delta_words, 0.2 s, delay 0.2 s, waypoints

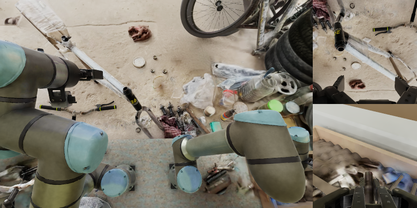R 770 832 -69, 42 67 -62, -83 0 -56, 18. L -235 443 284, 1 87 49, -100 3 -3, 88. Camera 1135, 3 93 38, 100 -3 0

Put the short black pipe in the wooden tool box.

R right 1 down 23 tipaway 0 close 18 L up 1
